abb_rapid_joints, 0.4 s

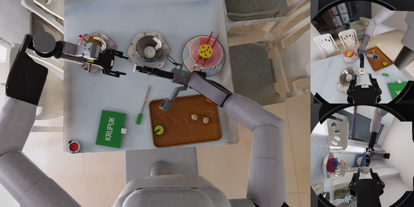R joints 53 24 -94 -55 -52 -23 -65, 464 74 201, 17 92 34, -23 -30 92, 39. L joints -69 50 72 -70 -41 -8 -79, 468 127 234, -10 -82 -57, -96 23 -16, 49. Camera 201 25 1012, 15 -1 -99, -6 -100 0
T_ROB_R: MoveAbsJ [52.8,23.9,-94.1,-54.7,-52.0,-23.2,-64.9], vmax, fine, tool0;
T_ROB_R: g_MoveTo 39.1;
T_ROB_L: MoveAbsJ [-68.8,49.6,72.2,-69.7,-41.4,-7.8,-79.5], vmax, fine, tool0;
T_ROB_L: g_MoveTo 49.3;

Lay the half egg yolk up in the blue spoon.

T_ROB_R: MoveAbsJ [52.8,24.0,-94.1,-54.8,-52.0,-23.3,-64.9], vmax, fine, tool0;
T_ROB_R: g_MoveTo 0.0;
T_ROB_L: MoveAbsJ [-69.1,49.0,73.6,-69.9,-41.3,-7.9,-78.2], vmax, fine, tool0;
T_ROB_L: g_MoveTo 49.9;
